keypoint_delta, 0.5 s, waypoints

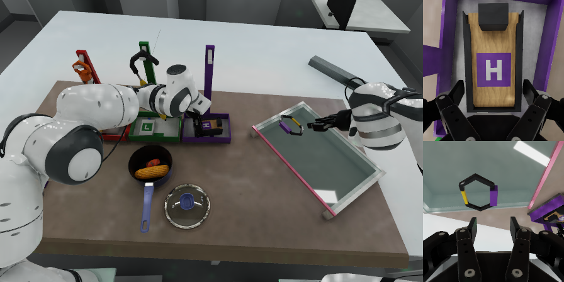R 443 657 557, -40 77 51, -84 -8 -54, 48. L -5 814 646, 26 96 5, 16 1 -99, 88. Camera 851, 4 82 57, 100 -5 0

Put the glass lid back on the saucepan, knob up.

R500500500500500500500500500 L484441494500501500501501500
